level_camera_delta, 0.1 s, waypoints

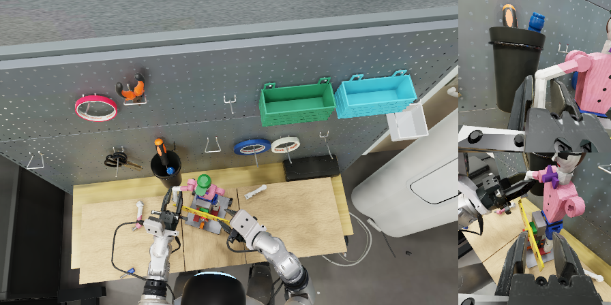R -7 959 182, -72 42 56, 62 2 78, 29. L -146 990 262, 22 -23 95, 97 -1 -23, 23. Camera 1257, 1 93 36, 100 -1 0

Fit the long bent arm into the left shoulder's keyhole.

R500500500499501500501 L499500496500500500502
